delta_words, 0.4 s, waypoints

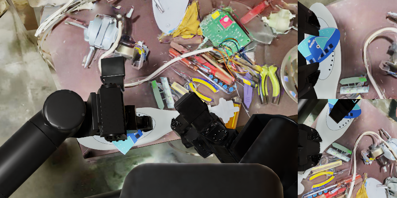R 78 1126 141, -35 86 37, 73 0 68, 0. L -60 1139 116, 5 100 -4, 100 -4 9, 63. Camera 1183, 0 99 16, 100 0 0

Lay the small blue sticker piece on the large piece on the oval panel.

R right 3 down 4 near 2 tipright 1 L right 1 down 3 away 1 tipaway 0 close 6
